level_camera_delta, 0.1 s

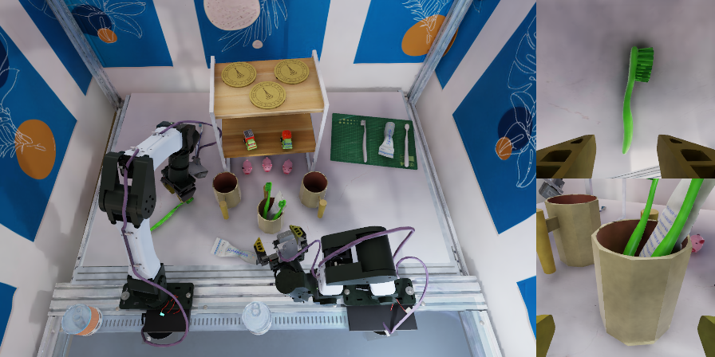R 14 889 315, -37 16 92, 93 0 38, 93. L -294 895 457, -22 94 -26, 76 0 -64, 38. Camera 960, -1 87 50, 100 1 0

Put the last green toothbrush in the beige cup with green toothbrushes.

R500500500500500500501 L499503498499500500501
